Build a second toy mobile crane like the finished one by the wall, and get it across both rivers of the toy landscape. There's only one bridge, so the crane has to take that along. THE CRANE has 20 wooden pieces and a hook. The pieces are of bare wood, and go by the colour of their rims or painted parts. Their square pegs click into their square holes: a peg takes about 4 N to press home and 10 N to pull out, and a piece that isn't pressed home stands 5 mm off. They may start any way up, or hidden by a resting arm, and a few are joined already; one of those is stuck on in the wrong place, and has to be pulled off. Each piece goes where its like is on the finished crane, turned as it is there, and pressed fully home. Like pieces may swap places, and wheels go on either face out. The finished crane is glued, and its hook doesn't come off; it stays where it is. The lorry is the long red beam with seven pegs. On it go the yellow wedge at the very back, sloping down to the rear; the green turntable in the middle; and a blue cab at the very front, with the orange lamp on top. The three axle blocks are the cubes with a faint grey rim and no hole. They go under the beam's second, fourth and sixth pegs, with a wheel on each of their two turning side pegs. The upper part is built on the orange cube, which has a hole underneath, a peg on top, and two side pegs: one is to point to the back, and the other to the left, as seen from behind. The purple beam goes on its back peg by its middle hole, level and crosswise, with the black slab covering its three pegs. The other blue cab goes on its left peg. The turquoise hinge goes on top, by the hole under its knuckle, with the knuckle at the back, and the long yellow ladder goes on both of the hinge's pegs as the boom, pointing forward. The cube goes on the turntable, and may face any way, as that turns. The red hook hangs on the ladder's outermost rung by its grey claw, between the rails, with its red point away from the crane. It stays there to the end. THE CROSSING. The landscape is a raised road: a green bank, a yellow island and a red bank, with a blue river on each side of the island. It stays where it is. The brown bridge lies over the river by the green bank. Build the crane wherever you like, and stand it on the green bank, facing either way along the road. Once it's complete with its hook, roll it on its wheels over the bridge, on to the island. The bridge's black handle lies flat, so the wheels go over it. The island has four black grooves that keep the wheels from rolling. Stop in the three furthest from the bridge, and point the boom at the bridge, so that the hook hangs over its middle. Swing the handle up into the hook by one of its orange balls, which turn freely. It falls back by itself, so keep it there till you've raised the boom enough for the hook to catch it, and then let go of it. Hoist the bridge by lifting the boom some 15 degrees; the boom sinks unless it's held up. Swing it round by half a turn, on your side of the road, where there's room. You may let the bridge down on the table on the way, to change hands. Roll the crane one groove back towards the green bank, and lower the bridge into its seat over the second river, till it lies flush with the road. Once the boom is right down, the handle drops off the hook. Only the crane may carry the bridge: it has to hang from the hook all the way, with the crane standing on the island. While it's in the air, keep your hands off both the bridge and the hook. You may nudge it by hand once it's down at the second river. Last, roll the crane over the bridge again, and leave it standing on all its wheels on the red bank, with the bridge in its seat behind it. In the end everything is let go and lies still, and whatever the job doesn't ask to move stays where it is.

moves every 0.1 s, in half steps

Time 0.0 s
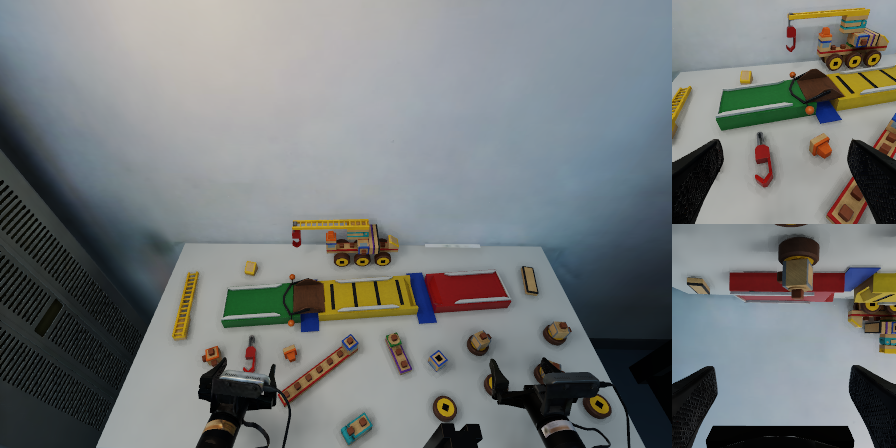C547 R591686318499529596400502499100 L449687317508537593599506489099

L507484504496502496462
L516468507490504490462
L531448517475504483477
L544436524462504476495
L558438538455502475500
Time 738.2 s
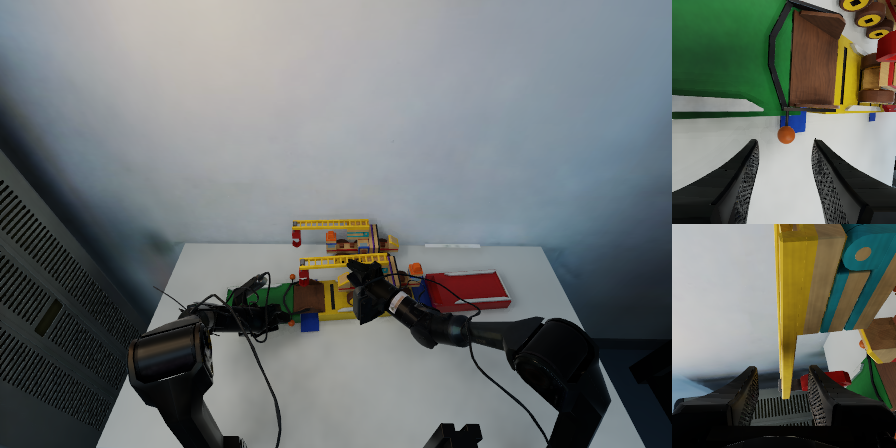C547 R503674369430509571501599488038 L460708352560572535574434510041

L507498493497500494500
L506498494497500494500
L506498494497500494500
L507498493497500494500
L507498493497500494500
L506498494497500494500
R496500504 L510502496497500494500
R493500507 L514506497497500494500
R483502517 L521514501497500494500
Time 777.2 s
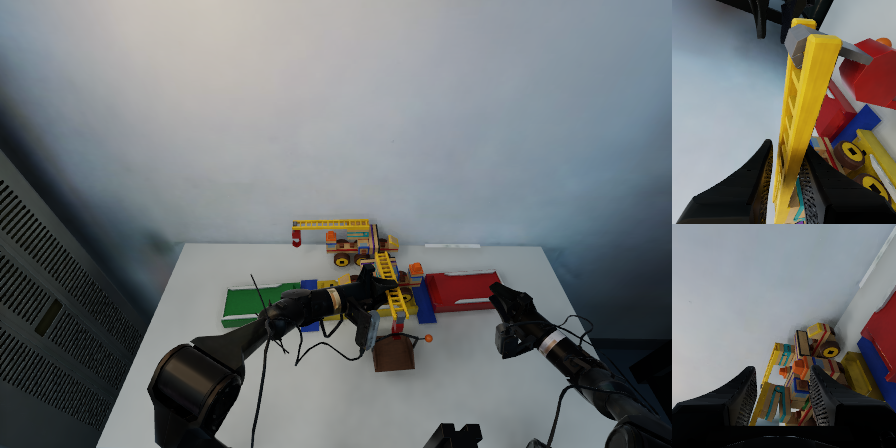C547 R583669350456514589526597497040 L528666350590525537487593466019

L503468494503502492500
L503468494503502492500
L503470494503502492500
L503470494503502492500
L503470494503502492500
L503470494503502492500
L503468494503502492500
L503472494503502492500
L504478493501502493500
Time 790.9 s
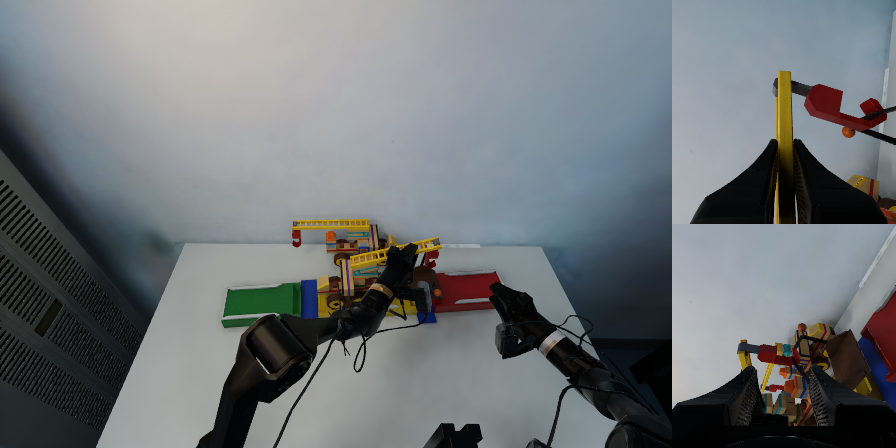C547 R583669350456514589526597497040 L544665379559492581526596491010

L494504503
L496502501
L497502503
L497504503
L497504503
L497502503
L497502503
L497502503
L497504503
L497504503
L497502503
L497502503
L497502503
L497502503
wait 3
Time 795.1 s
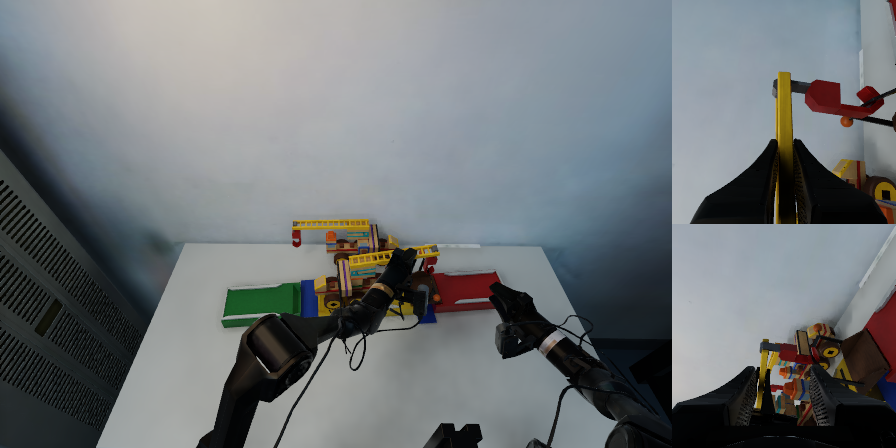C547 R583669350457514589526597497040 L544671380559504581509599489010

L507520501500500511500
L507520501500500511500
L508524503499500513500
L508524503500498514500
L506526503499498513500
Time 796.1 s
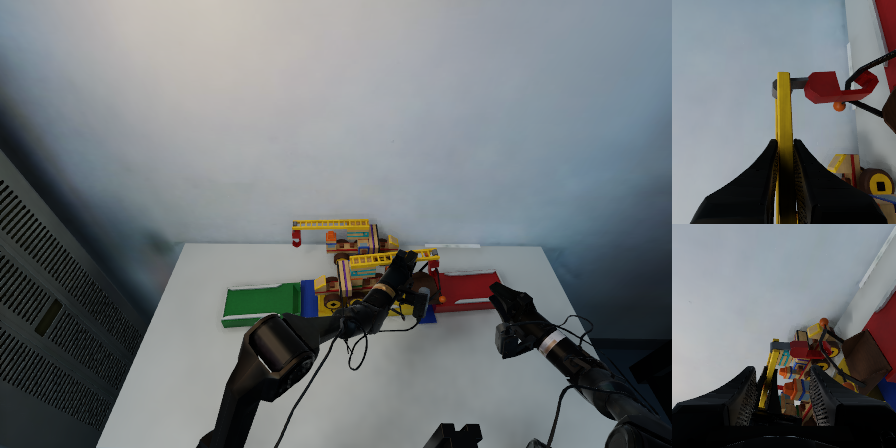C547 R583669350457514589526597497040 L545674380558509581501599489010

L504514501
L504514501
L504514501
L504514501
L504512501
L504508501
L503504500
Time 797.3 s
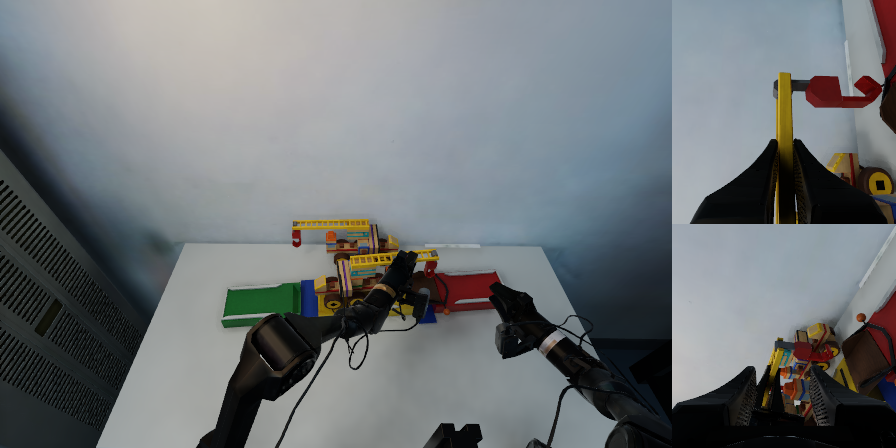C547 R583669350457514589526597497040 L545675380558509581499599489010

L500504500499500501529
L500504500499500501516
L500504497
L500504497
L500504494
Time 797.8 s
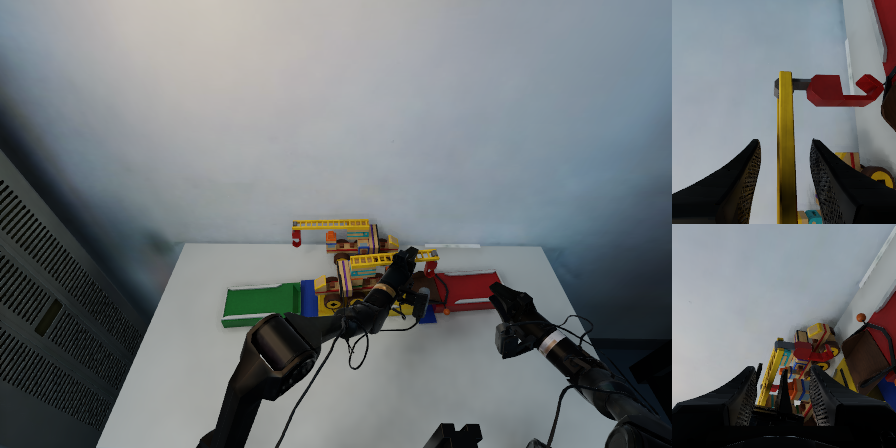C547 R583669350457514589526597497040 L545675381557509581499599490038

R497494506500500508500 L500504483
R492486511501502516500 L499502470
R482468527502506538500 L494498449
R473452541502510555500 L489490435
R470448550497512571500 L462468428
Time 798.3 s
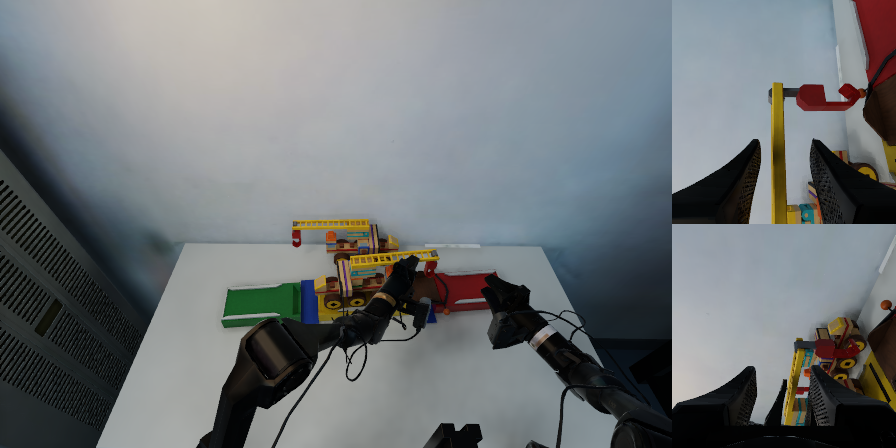C547 R579666353456507590509600497040 L544676374557512581497599488038

R472448554496514578500 L438450427
R469458551490514581500 L409438424
R469466548487514581500 L394432422
R468482541483514579500 L382444417
R466492537480514579500 L377460414
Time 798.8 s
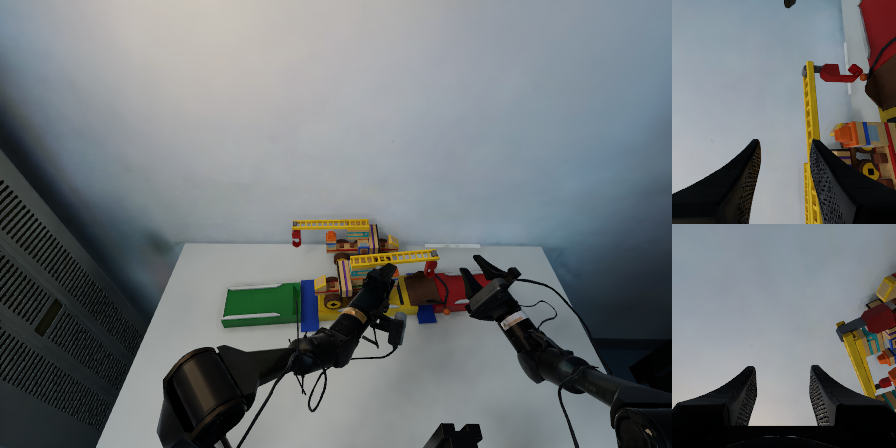C547 R570659364466492594450586489040 L525662357557508582500599490038

R462506527475514576500 L372486410
R459514521472516576500 L375500407
R456528513469516574500 L392514415
R452540506466516571500 L411520425
R448550499463518568500 L443520452
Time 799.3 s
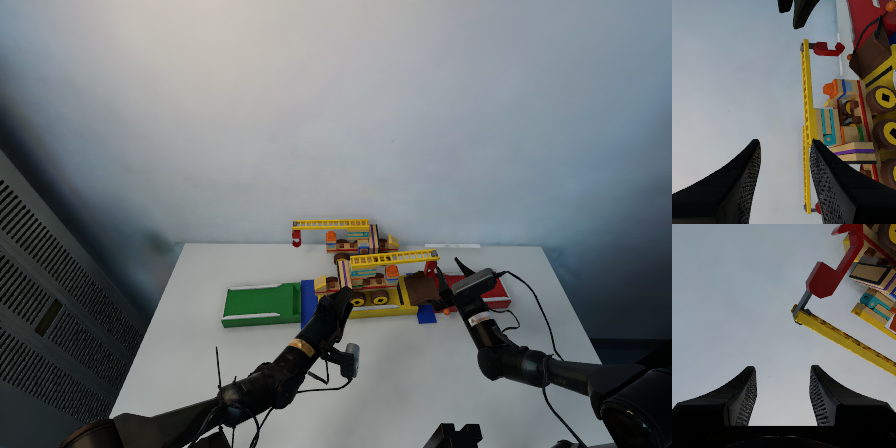C547 R559666366479500598413547481040 L502660340557508582500600490038

R443558494463518565500 L470516473
R428566507465518555500 L487512487
R414574519468518550500 L493510493
R402578527472518540500 L494512494
R400582527473518533500 L496512493
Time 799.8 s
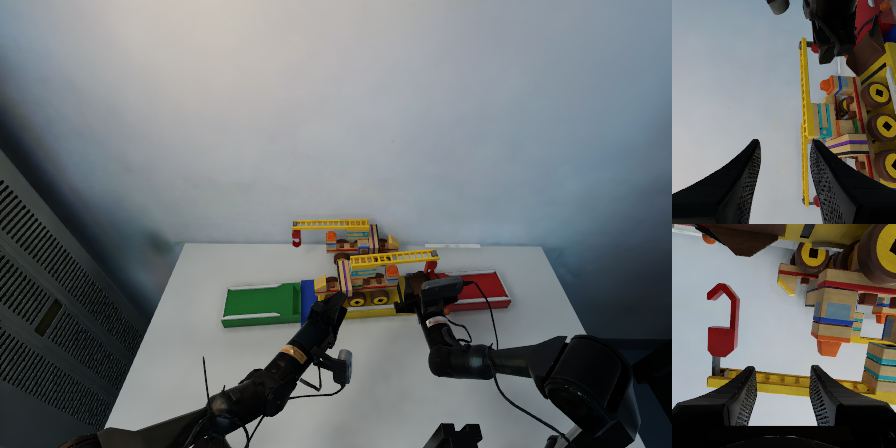C547 R544680368488517598402511486040 L500660338557508582500600490038

R422564519480514523500 L496512493
R445546510487508516500 L497512494
R470520504494504508500 L497512494
R486504506 L497512494
R493494504 L496512496
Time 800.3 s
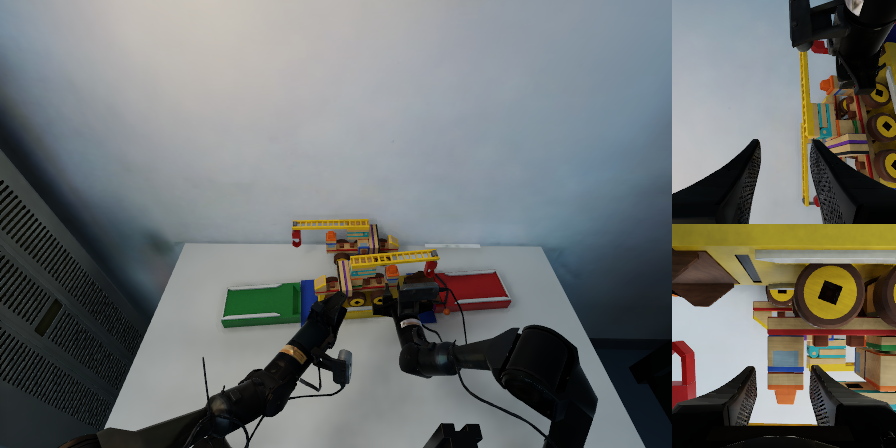C547 R533691369493526596400500493040 L500660338557508582500600490038

R494492503 L496512496
R494492503 L497512494
R494492503 L497512494
R494492503 L497512494
R494492503 L497512494
R494492503 L497512494
R494492503 L497512494
R494492503 L496510496
R496494501 L497508497
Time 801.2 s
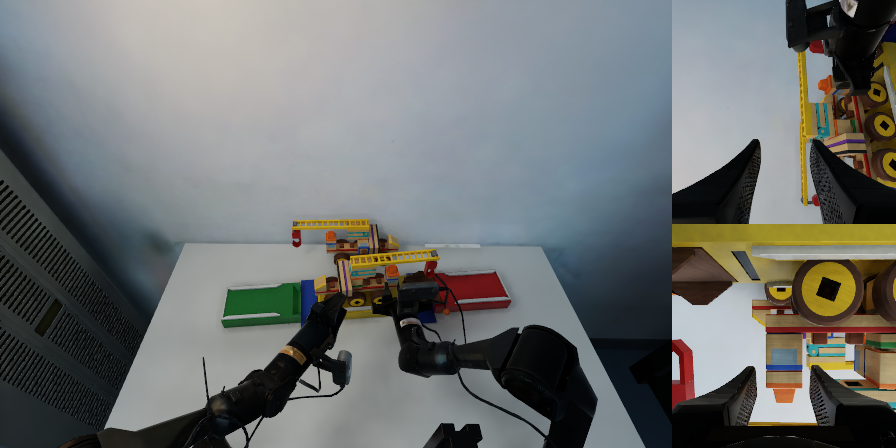C547 R533691370493526596400500493040 L499660338557508582500599490038

R497496500 L499506496
L499506496
L497506497
L497506497
L499506496
L497506497
L497506497
L497506497
L499506496
L499506496
L497506497
L497504497
L497504497
R499498504 L499504499
R497498508 L499504499
R497500520 L499504499
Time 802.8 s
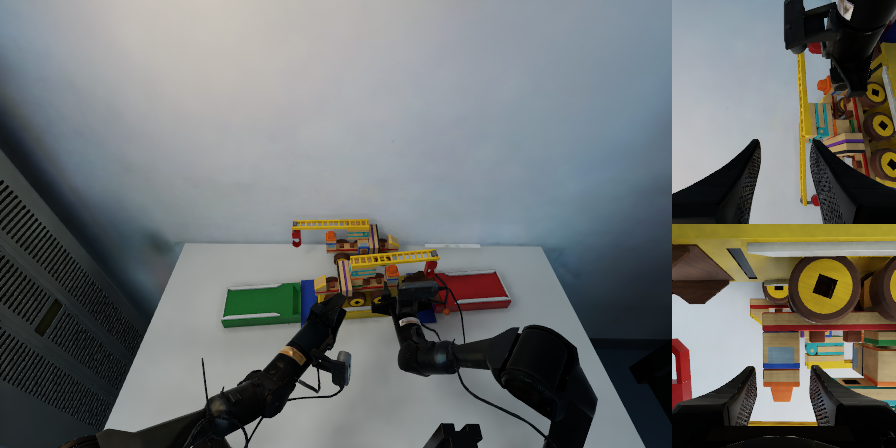C547 R532690370492526596400499492040 L499661338558509581500599490038

R499502533 L499504499
R500508542 L499506499
R500514545 L499504499
R500514540 L499504499
R501514533 L499504499
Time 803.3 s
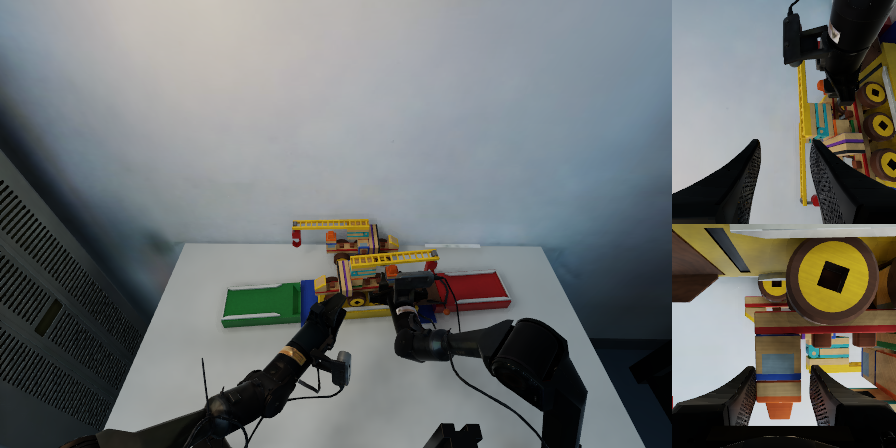C547 R531691378492525596400498492040 L499661338558509581500599490038

R504512521 L499504499
R507510516 L499504499
R513508510 L499504499
R520506508 L500504497
R531506508
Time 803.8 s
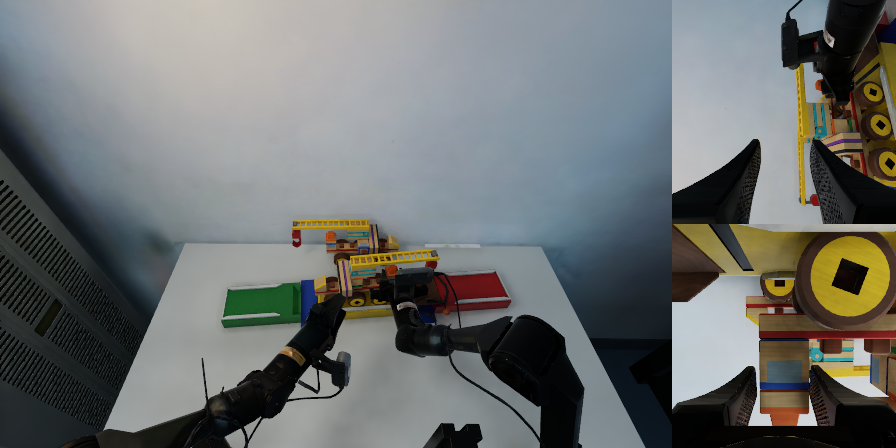C547 R532692381492525596400500492040 L499661338558509581499599489038

R542508506
R554508506
R568508508
R578506507
R581506507
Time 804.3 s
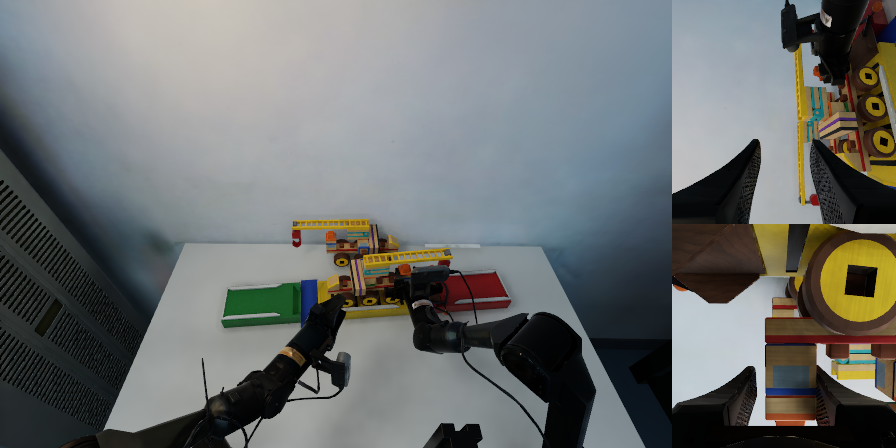C547 R543692382492526596400500492040 L499661337558509581499599489038

R582504505
R585504505
R585504505500502500500
R586504504
R585504503
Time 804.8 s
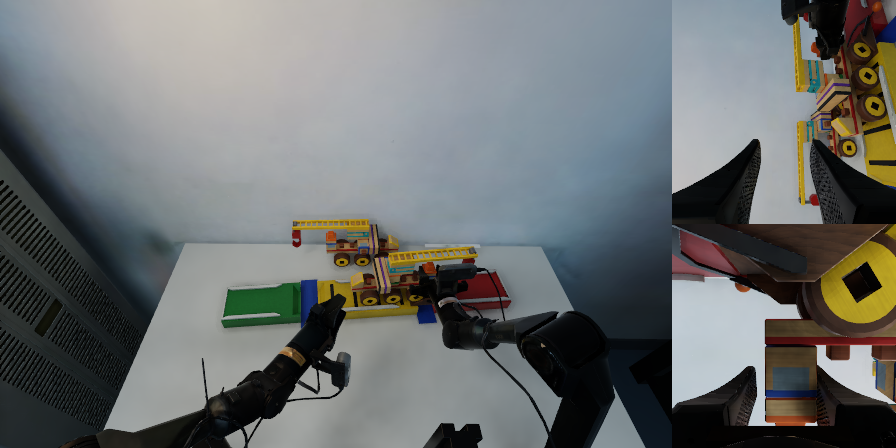C547 R559692384492526596400500492040 L499661337558509581499599489038

R585504503
R582502503
R582502503
R582502503
R583502501
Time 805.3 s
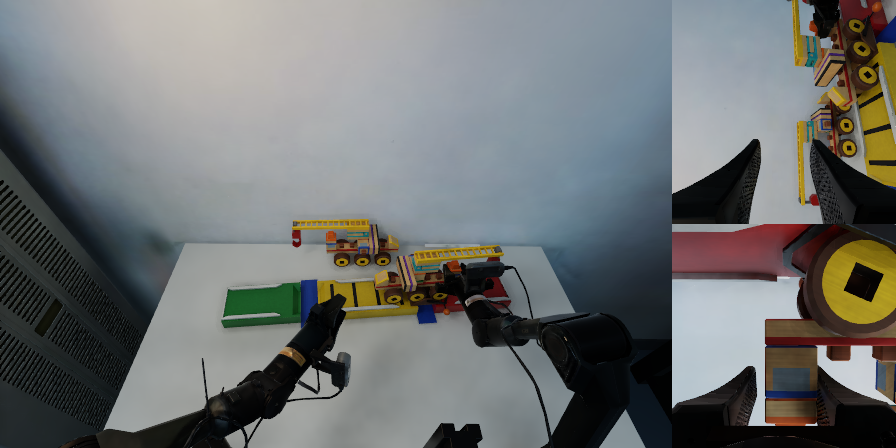C547 R576692386492525596400500492040 L499661337558509581499599489038

R582502500500500500500
R582504500
R585508500
R582506500
R578506501
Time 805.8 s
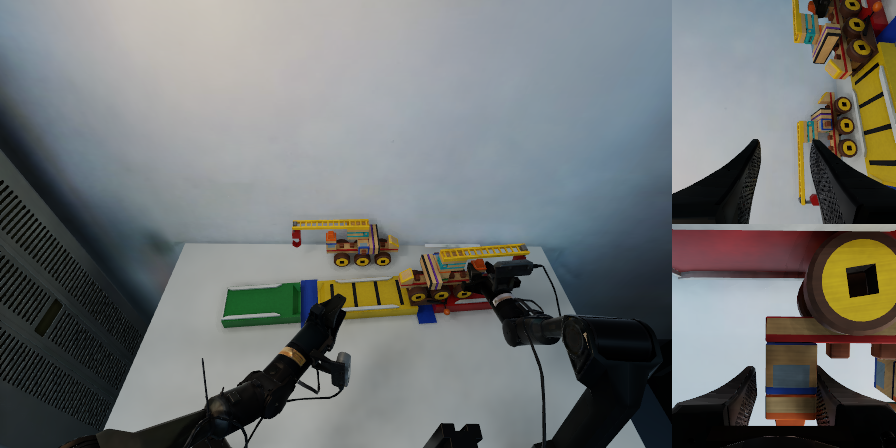C547 R592692386493525596400501492040 L499661337558509581499599489038

R579506503
R579504505
R581504507
R555504504
R548504503
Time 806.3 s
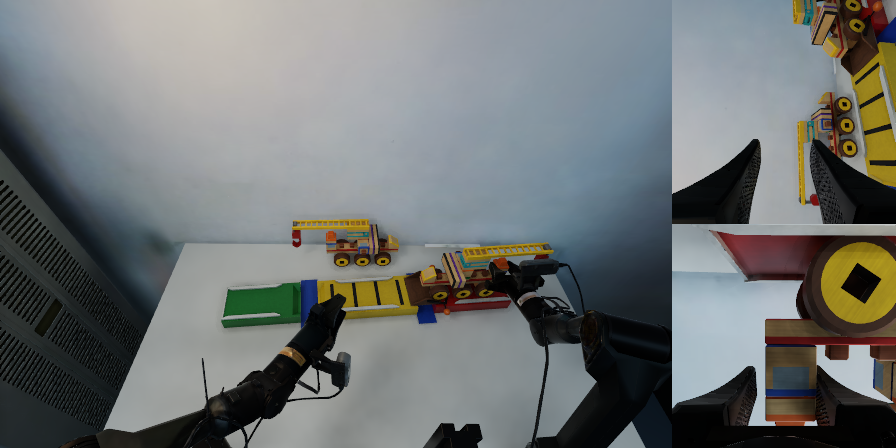C547 R607692387493526596400500492040 L499661337558509581499599489038

R542504503
R537502503
R535502501
R534502503
R528502503
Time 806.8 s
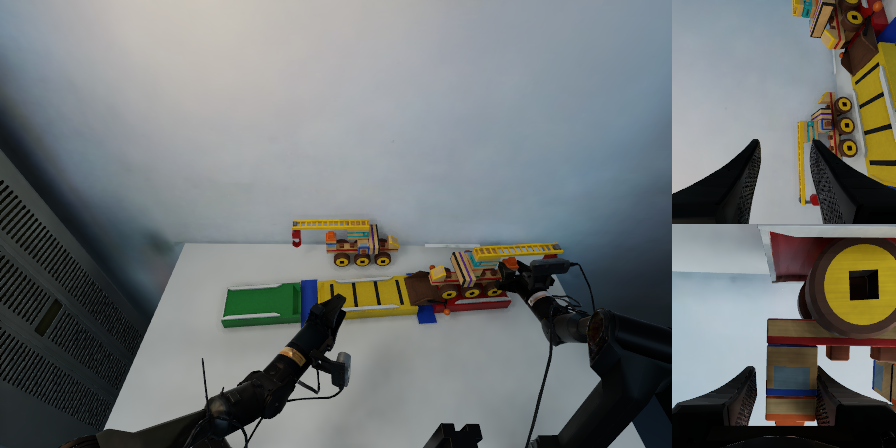C547 R613692388492526596400500492040 L499661337558509581499599489038

R525502503
R523502503
R523502500
R524502501
R524502501
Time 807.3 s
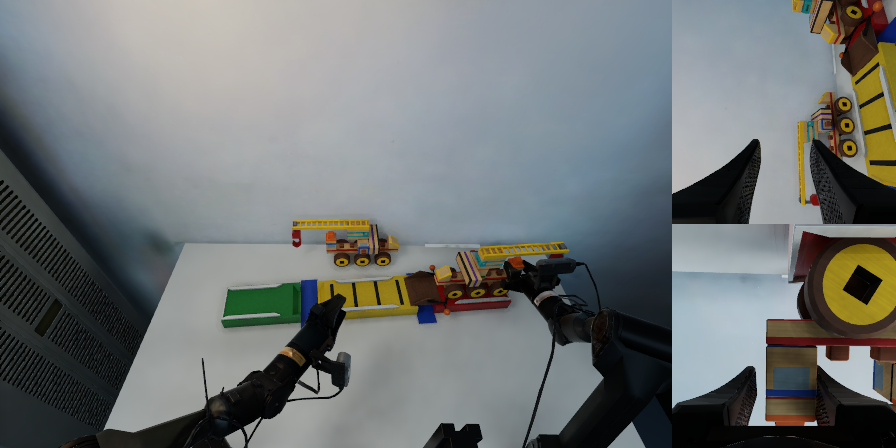C547 R617692388492526596400500492040 L499661337558509581499599489038

R518502501
R514502500
R513502501
R510500501
R508500500
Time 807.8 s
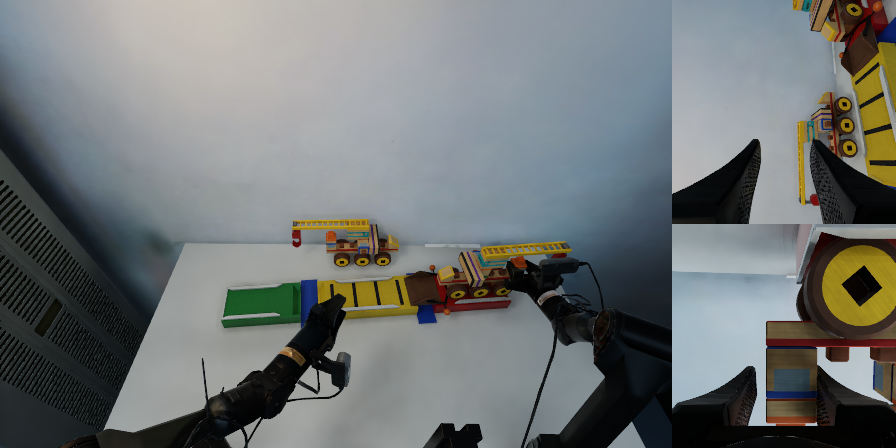C547 R618692388492526596400500492040 L499661337558509581499599489038

R508502500
R508502500
R508500500
R507500501
R507502501
R506502500
R506502500
R506500500
R506500500
R506502500
R506502500
R506500500
R506500500
R506502500
R506502500
R506500500
R506500500
R506502500
R506502500
R506500500
R506500500
R506502500
R506502500
R508500500
R508500500
R511502500
R511500500
R508502500
R506502500
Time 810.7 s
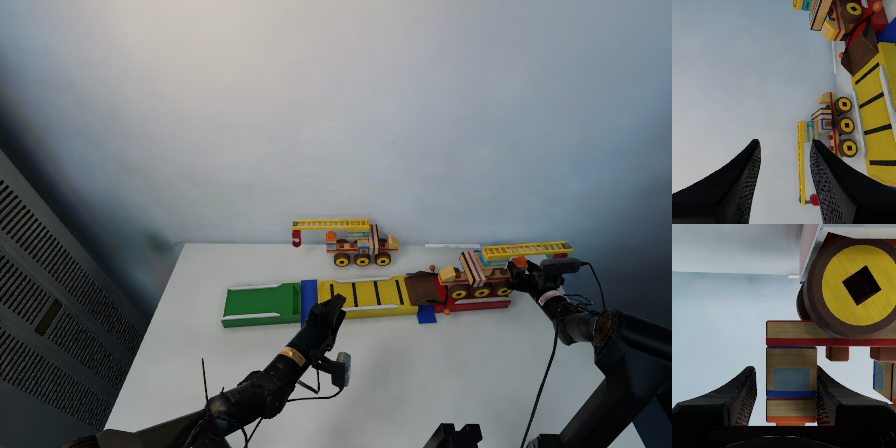C547 R619692388492526596400500492040 L499661337558509581499599489038

R501502501501502501506
R497500500501502501506
R497500497
R500500494
R503498480
